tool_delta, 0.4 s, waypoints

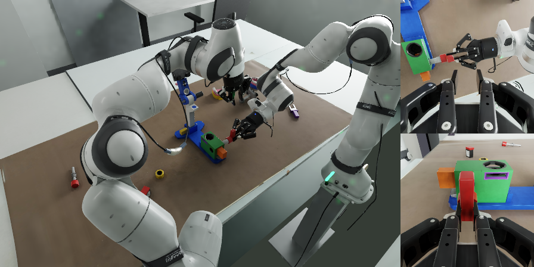R 153 807 788, -76 25 -59, -61 2 79, 17. L 148 595 789, 23 95 21, 86 -30 42, 33. Camera 868, 0 70 71, 100 0 0

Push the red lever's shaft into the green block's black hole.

R506500521500500500484 L500500499500499500501
